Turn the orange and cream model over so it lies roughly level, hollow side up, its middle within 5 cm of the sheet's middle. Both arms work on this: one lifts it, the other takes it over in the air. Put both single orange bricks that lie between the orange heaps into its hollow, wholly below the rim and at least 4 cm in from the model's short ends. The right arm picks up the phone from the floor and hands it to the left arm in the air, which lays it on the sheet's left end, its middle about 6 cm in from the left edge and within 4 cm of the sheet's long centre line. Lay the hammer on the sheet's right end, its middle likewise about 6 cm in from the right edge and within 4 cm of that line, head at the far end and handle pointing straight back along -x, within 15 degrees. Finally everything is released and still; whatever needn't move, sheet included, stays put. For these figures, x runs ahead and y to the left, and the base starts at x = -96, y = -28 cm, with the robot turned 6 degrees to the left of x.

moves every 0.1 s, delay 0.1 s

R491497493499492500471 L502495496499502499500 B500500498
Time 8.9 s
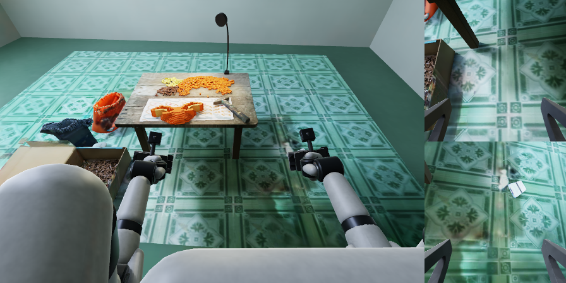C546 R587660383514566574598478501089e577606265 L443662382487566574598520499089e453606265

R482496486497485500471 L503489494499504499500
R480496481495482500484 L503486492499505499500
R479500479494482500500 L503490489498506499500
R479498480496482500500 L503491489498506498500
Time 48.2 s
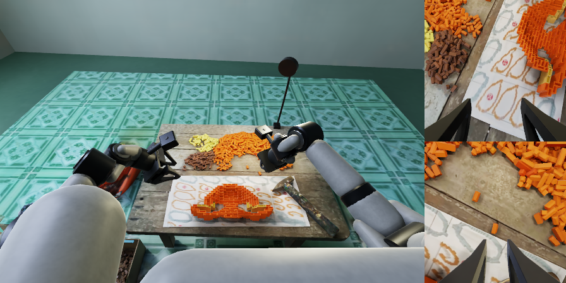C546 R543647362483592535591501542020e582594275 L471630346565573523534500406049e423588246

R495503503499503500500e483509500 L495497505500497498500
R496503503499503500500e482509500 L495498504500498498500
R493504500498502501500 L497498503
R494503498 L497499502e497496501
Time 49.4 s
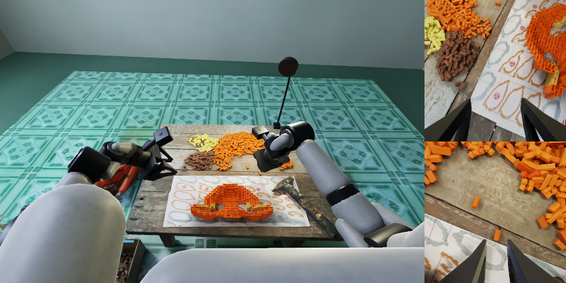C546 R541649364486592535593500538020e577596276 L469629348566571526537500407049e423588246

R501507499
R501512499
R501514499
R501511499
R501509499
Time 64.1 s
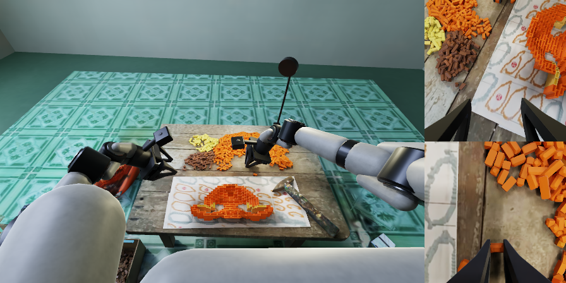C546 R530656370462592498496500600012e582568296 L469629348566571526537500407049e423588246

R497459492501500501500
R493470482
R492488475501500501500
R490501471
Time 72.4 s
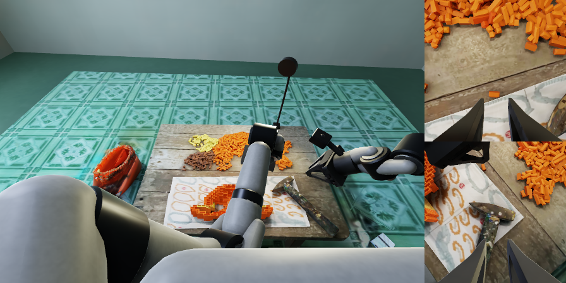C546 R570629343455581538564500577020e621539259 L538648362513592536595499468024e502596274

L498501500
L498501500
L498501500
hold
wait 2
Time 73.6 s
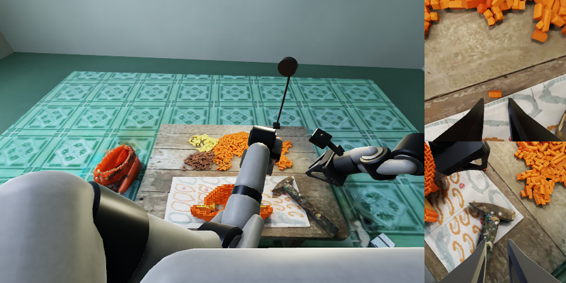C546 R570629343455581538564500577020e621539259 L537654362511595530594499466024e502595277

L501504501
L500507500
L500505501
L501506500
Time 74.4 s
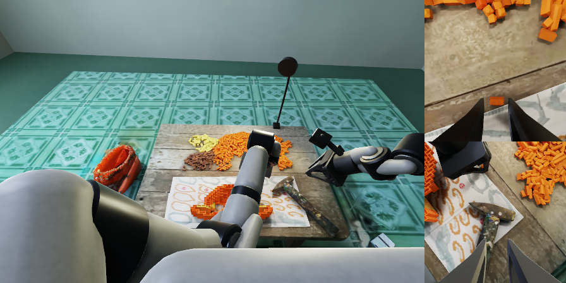C546 R570629343455581538564500577020e621539259 L537658362512595530594499465024e502594278

hold
hold
hold
hold
L501499502
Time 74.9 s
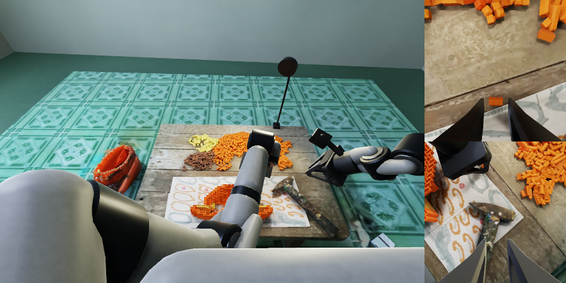C546 R570629343455581538564500577020e621539259 L537658362512595530594499465024e502594278

hold
hold
hold
hold
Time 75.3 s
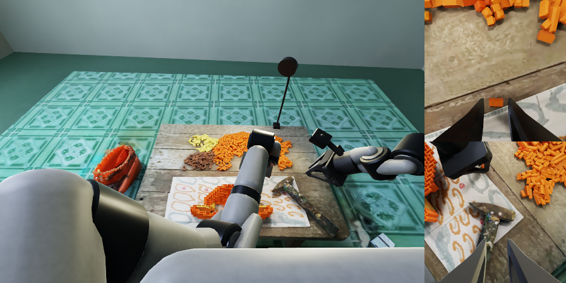C546 R570629343455581538564500577020e621539259 L537658362512595530594499465024e502594278

L500501501
L500503502
L501503502
L501502501
L501501501500500500487
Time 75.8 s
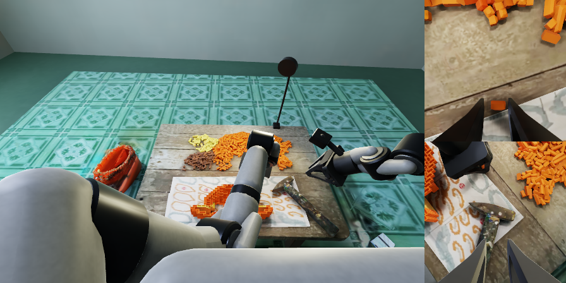C546 R570629343455581538564500577020e621539259 L537659363512595530594499465024e502594279

L500501500500500500487
L500500500500500500493
hold
hold
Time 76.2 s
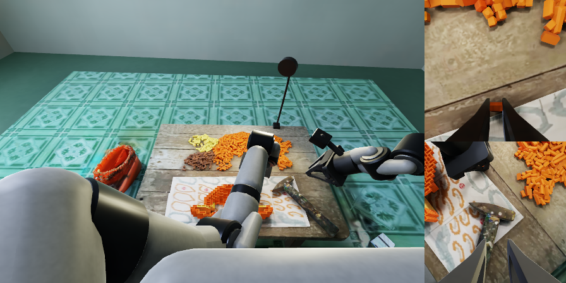C546 R570629343455581538564500577020e621539259 L537660363512595530594499465012e502594279

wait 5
L500498500
L500497500
L500496499
L500493499
L501495499
L501498499
L501500498
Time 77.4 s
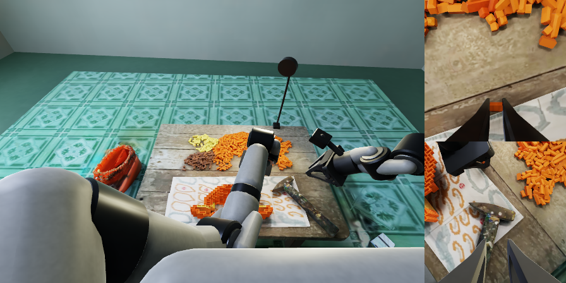C546 R570629343455581538564500577020e621539259 L537658363512595530594499465012e502594279

L501501497
L501501497
hold
hold
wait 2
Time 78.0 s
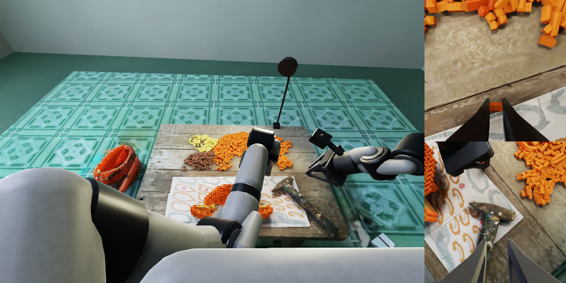C546 R570629343455581538564500577020e621539259 L537658363512595530594499465012e502594279

L500493500
L500487500
L497474497501504499500
L495465492501507499500
L488476487501512499500
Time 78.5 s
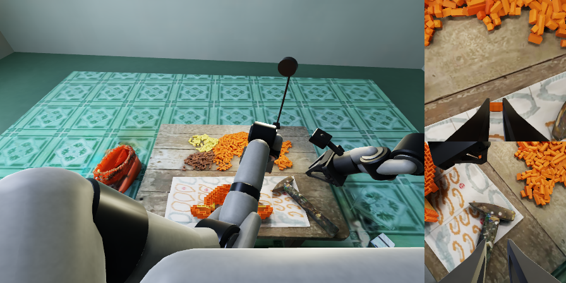C546 R570629343455581538564500577020e621539259 L537648361514595529592498460012e497596278

L484490485502516499500
L479502480501518500500
L478505479501517500500
L480501482502517500500
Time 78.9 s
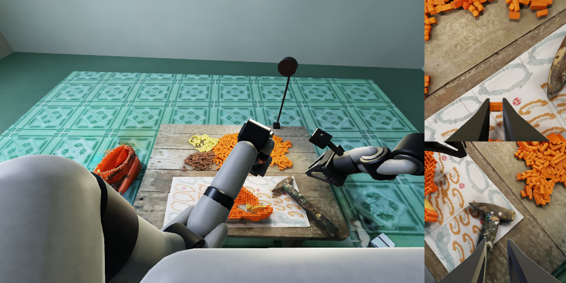C546 R570629343455581538564500577020e621539259 L532645353524593527579497439012e479599277

L481500483502518500500
L482499484502518499500
L481499484503518499500
L482499483502518499500
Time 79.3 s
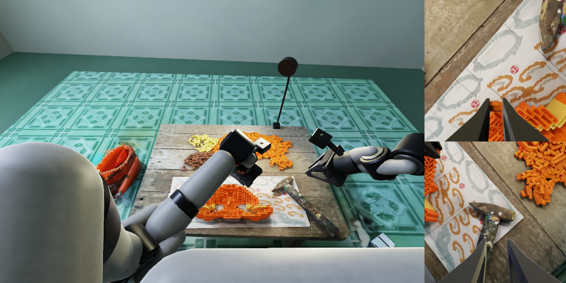C546 R570629343455581538564500577020e621539259 L526645345532592522561498421012e459596277

L482500481502518499500
L482499483502518498500e454472502
L483499482502518498500e457469501
L480501485503517500500
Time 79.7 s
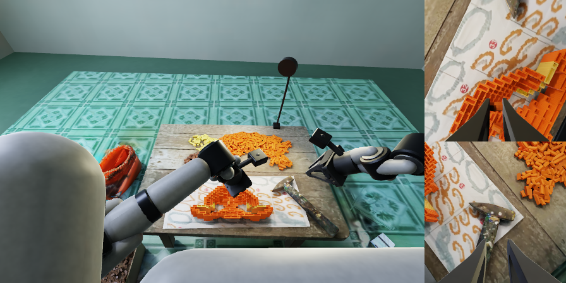C546 R570629343455581538564500577020e621539259 L521645336540590514538497408012e442587276

L482503484502517499500
L488503490501510499500
L492508499502504501500
L499511502502503500500
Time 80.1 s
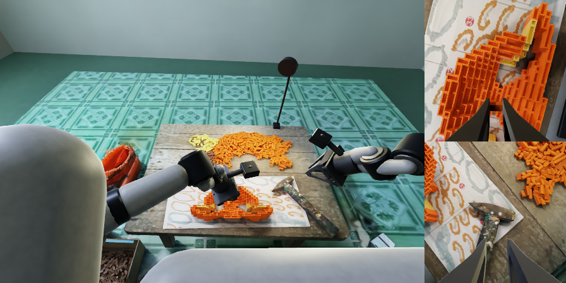C546 R570629343455581538564500577020e621539259 L515647332543590510524499403012e433580275

L500513500
L497513500
L499509500
L500509499
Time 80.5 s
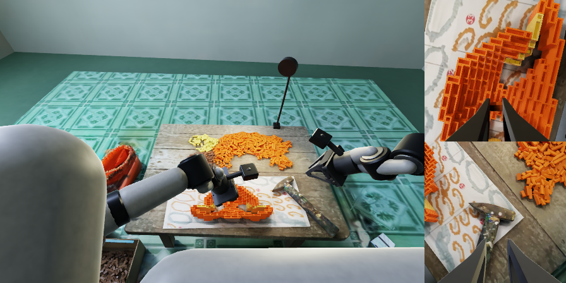C546 R570629343455581538564500577020e621539259 L515650332543590510522500402012e433581274

L500509499
L501509500
L500509501
L501508501
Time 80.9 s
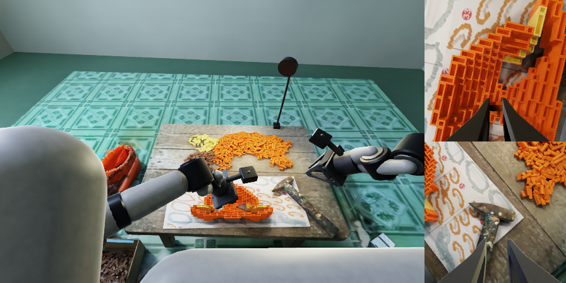C546 R570629343455581538564500577020e621539259 L515653332543590509522500402012e434581274

L500505501
L501503501
L501502501
L501502501
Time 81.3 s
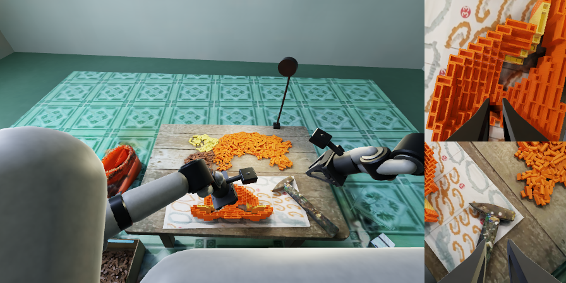C546 R570629343455581538564500577020e621539259 L515654332543590509522500402012e434582274

L500502501
L500502501
hold
hold
hold
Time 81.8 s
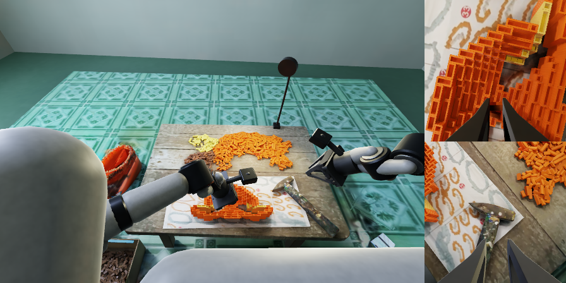C546 R570629343455581538564500577020e621539259 L515654332543590510522500402012e434582274

hold
L500502500
L499504499
L499503499500501500509
L500501499500501500509
L499500500500500500506
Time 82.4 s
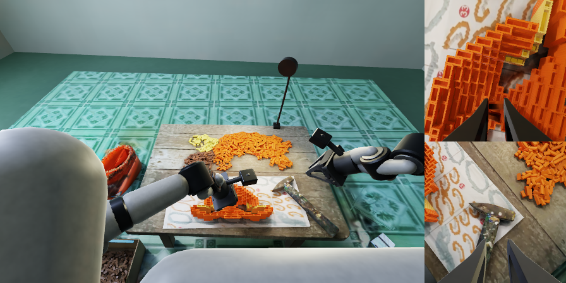C546 R570629343455581538564500577020e621539259 L515655332543590510521500402020e434582274

hold
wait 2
L500490501
L500481501
R499504499499502500540 L495471502500500499500
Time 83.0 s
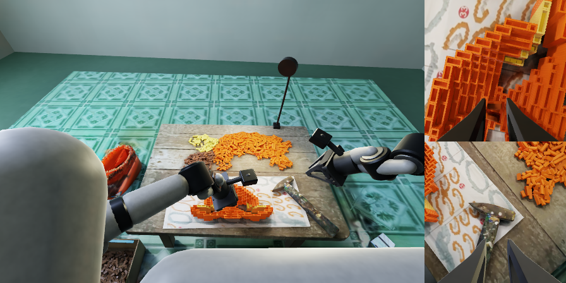C546 R570629343455581538564500577020e621539259 L516653331544589510521500402020e433581273

R499508497498504500540 L489465503500499498500
R498509496498504501525 L485465506
R498510495497504501506 L477476508501498497500
R499511496497504500500 L470484509501497494500
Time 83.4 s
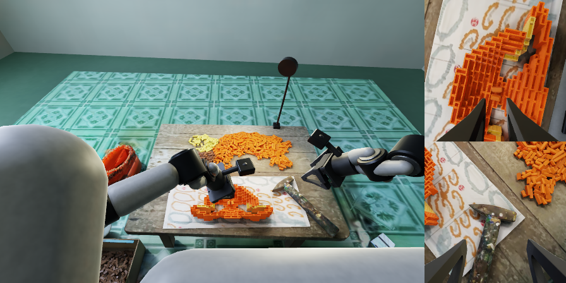C546 R569630342456581538568502574059e621541260 L511640334547588511522501403020e427576272

R500511496497504500500 L462490511501496494500
R500508497498503500500 L477498499499498496500
R501508496498503500500 L480496499499498496500
R500510495498504500500 L477490506501497493500
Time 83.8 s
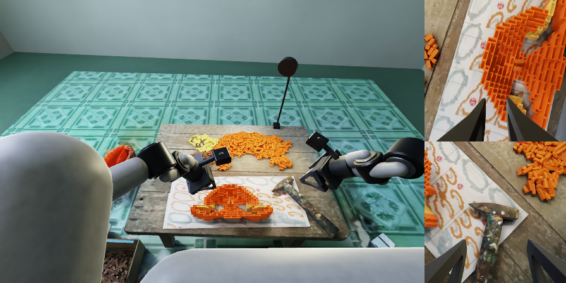C546 R569633342457582539570504571059e621543260 L500638337553584515527500404020e420570266

R500513494497505500500 L466489511502496494500
R500510495497503500500 L477496503500498497500e488481494
R500509496497503500500 L479497502500498496500e490481495
R500509496497504500500 L473492507501497494500
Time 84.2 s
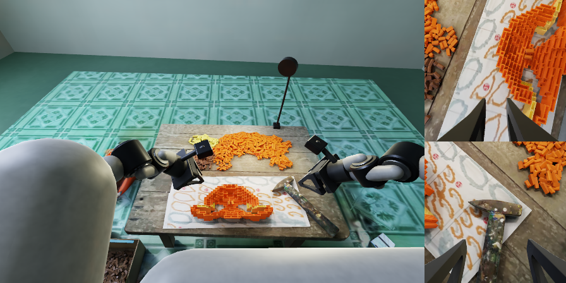C546 R569636341459583538574506567059e620545260 L491635339559578518530499404020e415564262

R500511495497504500500 L462491513502496496500
R500509495498503500500 L473496507500497497500
R500508495498503500500 L482498502499498496500
R500507496498502500500 L484497502499498496500
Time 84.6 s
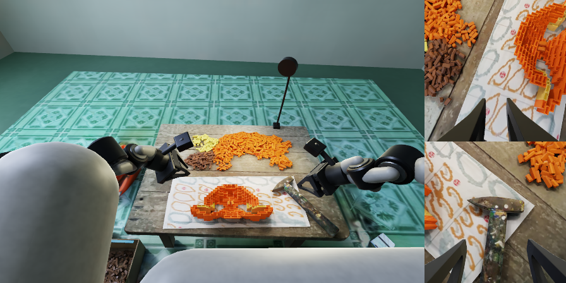C546 R569638340460583538576508564059e620547261 L480631344563574523534501406020e411558260

R500507496498502500500 L482497504500498497500
R501507496 L484496504
R501507496498502500500 L489497502500498498500
R501506496 L491498501
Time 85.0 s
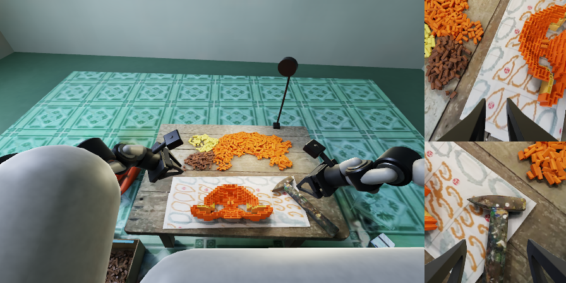C546 R568639340460584538578509563059e620547261 L474629346565572525536501407020e410556259

R500505497 L492498502500499498500
R500505497 L492498503
R501505497498502500500 L492498503499499498500
R501506496 L493497502
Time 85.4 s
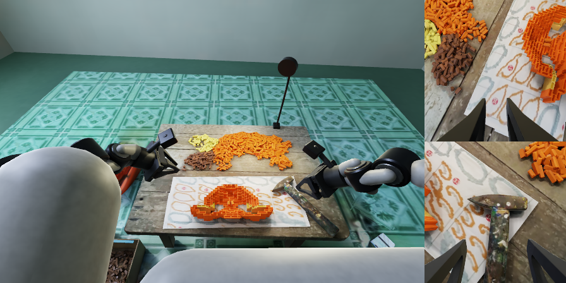C546 R568640339460584537578510562059e620548261 L471629347566571526537500407020e410555259

R501504497 L495498501
R501503498 L497498500
R501503498
R501503498
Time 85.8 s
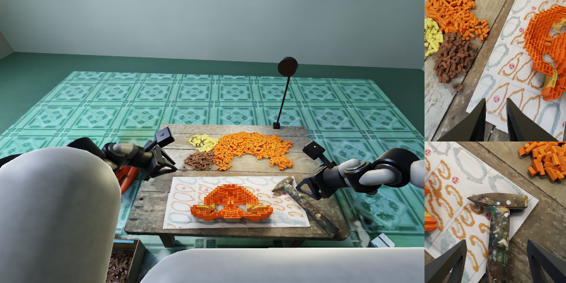C546 R568640339461584537579510561059e620548261 L470629347566571526537500407020e410555259

R501503498
R500502498
hold
hold
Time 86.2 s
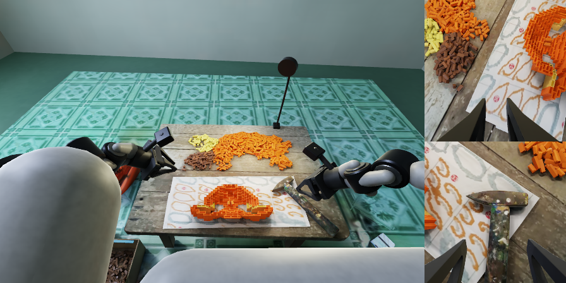C546 R569641339461584537579510561059e620549261 L470628347566570526537500407020e410554258

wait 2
R500513499501497505500
R500523497501495509500
R502526494500496508500
R499518498500497505500
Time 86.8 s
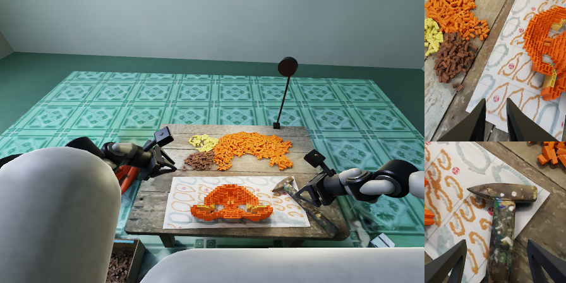C546 R569650335453581534575517563059e619553260 L470628347566570526537500407020e410554258

R498512503501498503500
R499509504
R499509501
R499508500
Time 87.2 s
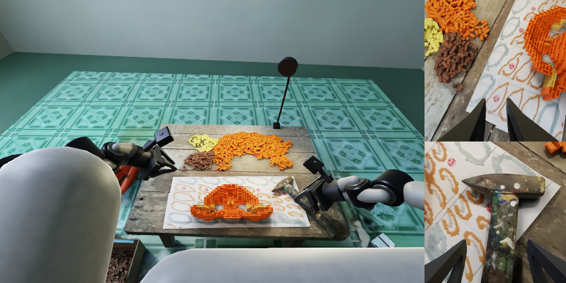C546 R569655336451580534574518564059e618557260 L470628347566570526537500407020e410554258

R499503502
R499502503
R500503503
R500506502
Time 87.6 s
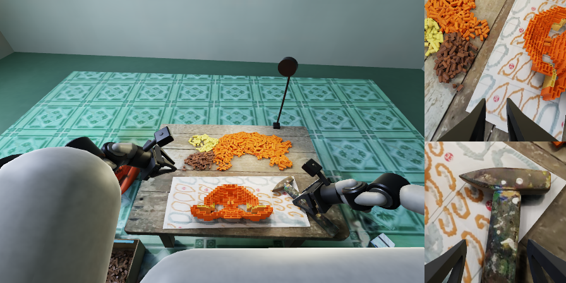C546 R568657336451580534574518564059e618559260 L470628347566570526537500407020e410554258

R500505502
R500501503501499501460
R500500502501499501460
R499499501501499500467
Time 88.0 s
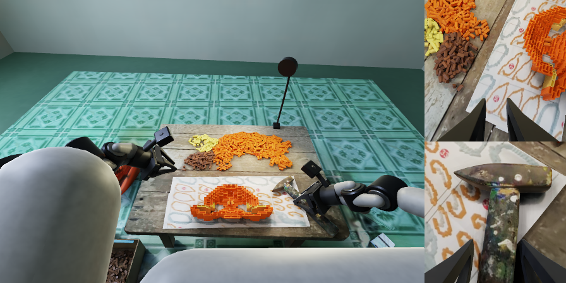C546 R568658336450580534574519564032e617560260 L470628347566570526537500407020e410554258

R500499501500499500481
R500499501500499500481
R499498502501499500481
R499498502
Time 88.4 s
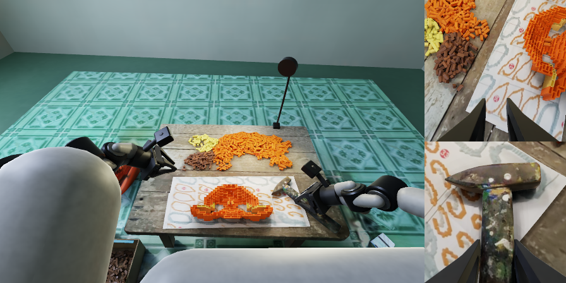C546 R568658336450580534574518565032e617560260 L470628347566570526537500407020e410554258

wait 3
R500493501
R500486501
R494478502505505498490
R490472507511509495490
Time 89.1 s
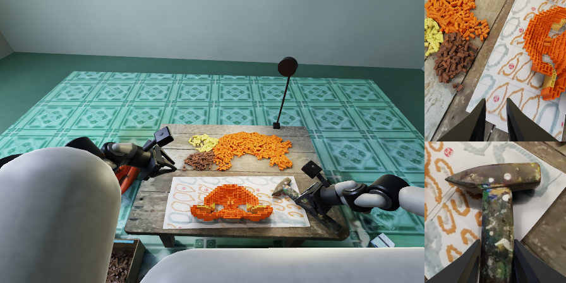C546 R568655336452580536576516563032e618559259 L470628347566570526537500407020e410554258

R486476508514511494490
R485484505513512494490
R487490503510515496490
R484492502507516499490
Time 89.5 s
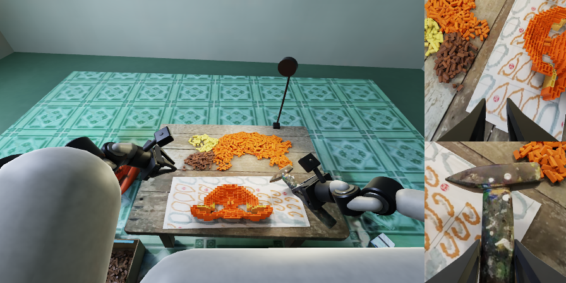C546 R564647339469575558586498550032e618560257 L470628347566570526537500407020e410554258

R487494502504512501490
R491495502502507502490
R498497503501506501490
R494505493498506503490e488540471
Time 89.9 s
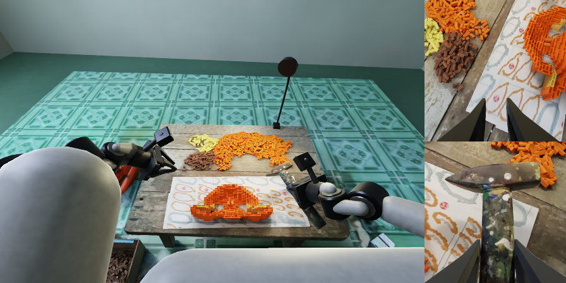C546 R563644343476571566592496538032e615572250 L470628347566570526537500407020e410554258

R490509490495509505490
R491505497496513506490
R488500502498515507490e444562467
R487500500497515508490e438554474
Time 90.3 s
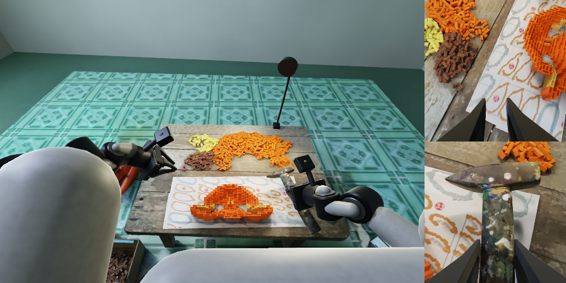C546 R560649339482576562597503524032e601592238 L470628347566570526537500407020e409554258

R490500502497516508490
R490498504497516508490
R492498506497517508490
R493500506497518508490
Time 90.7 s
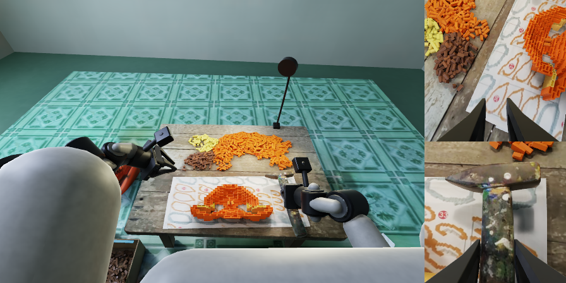C546 R557651339488579560599514502032e578607233 L470628347566570526537500407020e409554258

R495504505499512505490
R498507502500506502490
R500508501500503500490e481503499
R500507501e478503499
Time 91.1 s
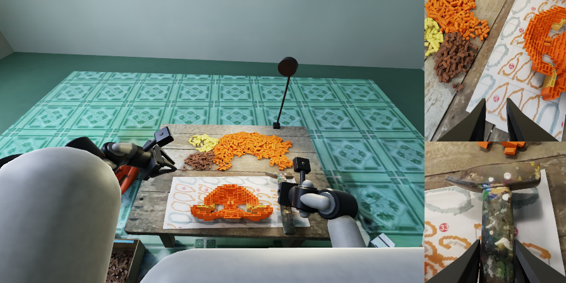C546 R558655340493580559598516489032e564611232 L470628347566570526537500407020e409554258

R495504502
R498504502
R500505502
R499503503e486501500
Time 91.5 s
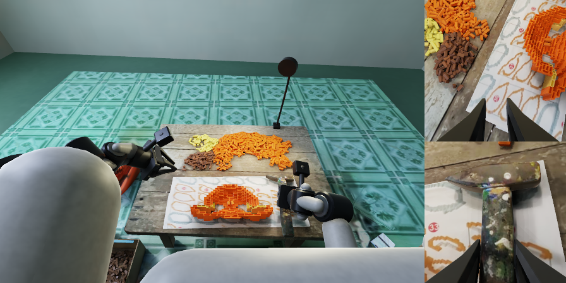C546 R557658340492580559598518488032e559612232 L470628347566570526537500407020e409554258

R499500502e486501501
R498498501
R499497501
R499497501
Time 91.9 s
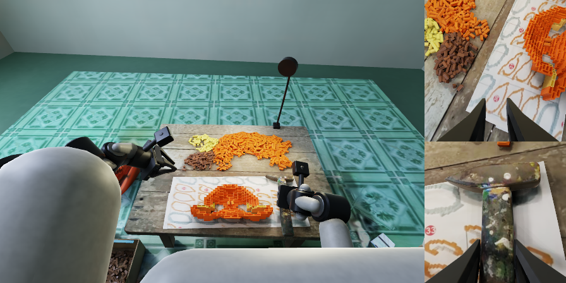C546 R557658340492580560598518488032e556612232 L470628347566570526537500407020e409554258

R499497501
R499497501
R500497501
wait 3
R498500501
R496501501
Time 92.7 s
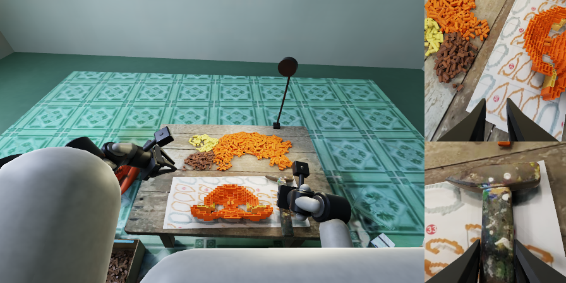C546 R557658340493580560598518488032e556612232 L470628347566570526537500407020e409554258

R496501501500500501514
R499502500500500500513e492500500
R500502500500500500511e492500500
R498502499
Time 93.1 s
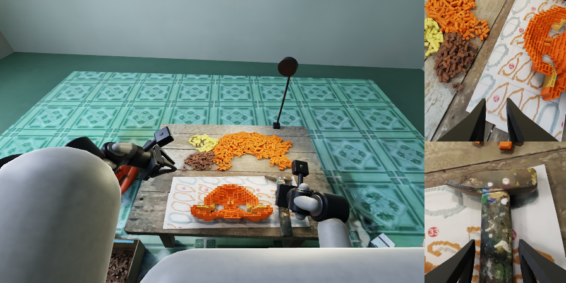C546 R557656342494579561598517488043e555612232 L470628347566570526537500407020e409554258

R497505497
R497504497
R498496497
R498487499
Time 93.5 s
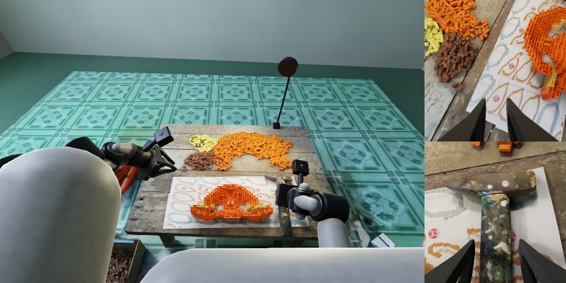C546 R557657341493580560598517488043e555612232 L470628347566570526537500407020e409554258

R500477503504498503500
R501473506509495506500
R502472505511493507500
R505475502510493506500
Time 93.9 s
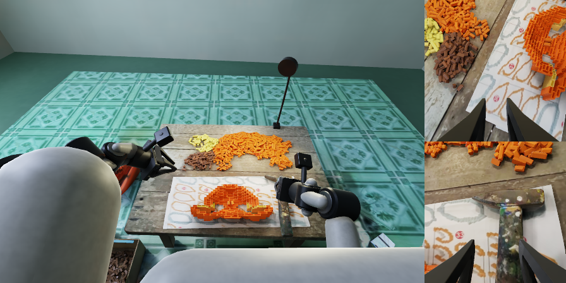C546 R555646343483572567596526497043e556612231 L470628347566570526537500407020e409554258

R502485501505496504500
R503496500
hold
hold
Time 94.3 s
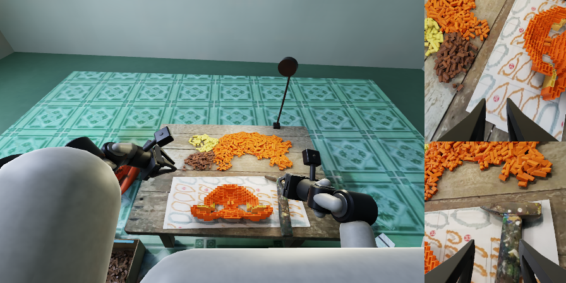C546 R556642343478568570596529501043e560612229 L470628347566570526537500407020e410554258

B501495500
B501490500
B501485500
B501482500
B501481500
B501481500
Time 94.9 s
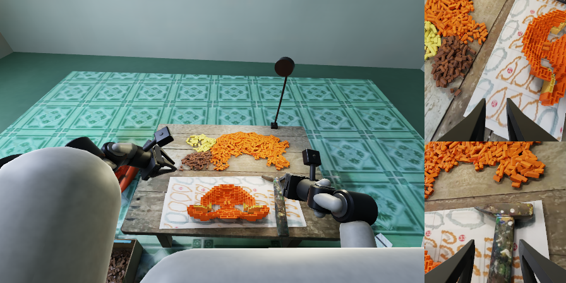C546 R553642343478568570596529501043e556612229 L467628347566570526537500407020e406554258

B501481500
B501481500
B501481500
B501481500
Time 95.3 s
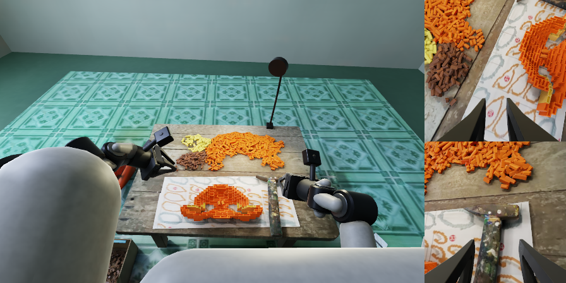C544 R558637346478568570596530502043e562607232 L472623349566570526538500407020e412549260

B501481500
B501481500
B501481500
B501481500
